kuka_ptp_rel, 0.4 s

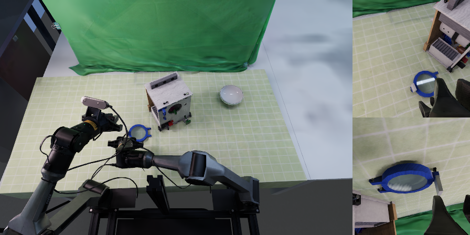R joints 78 134 -116 -46 55 -82, 221 213 91, 62 21 -76, -4 97 23, 28. L joints -21 46 -56 3 56 -4, 227 222 285, 68 -24 -69, -30 -95 3, 18. Camera -136 -10 934, 49 0 -87, 1 -100 0

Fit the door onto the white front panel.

R: PTP_REL {A1 -0.37, A2 2.57, A3 -2.52, A4 -2.31, A5 0.24, A6 -2.55}
R: GRIP(28.3)
L: GRIP(17.5)
